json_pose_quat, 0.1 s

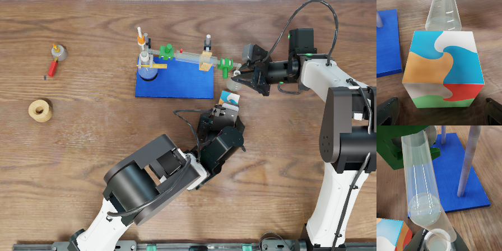R 459 -106 78, 18 86 -47, 98 -21 -2, 18. L 361 -75 21, 84 -26 -48, -29 -96 0, 72. Camera 31 33 906, 32 -1 -95, -1 -100 1
{"right": {"position": [0.459, -0.106, 0.078], "rotation": [0.330, -0.672, -0.534, -0.393], "gripper": 0.018}, "left": {"position": [0.361, -0.075, 0.021], "rotation": [0.075, 0.850, -0.128, 0.506], "gripper": 0.072}}

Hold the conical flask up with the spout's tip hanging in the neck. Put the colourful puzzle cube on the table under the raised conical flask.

{"right": {"position": [0.459, -0.105, 0.079], "rotation": [0.328, -0.669, -0.536, -0.396], "gripper": 0.000}, "left": {"position": [0.350, -0.068, 0.012], "rotation": [0.072, 0.847, -0.135, 0.509]}}
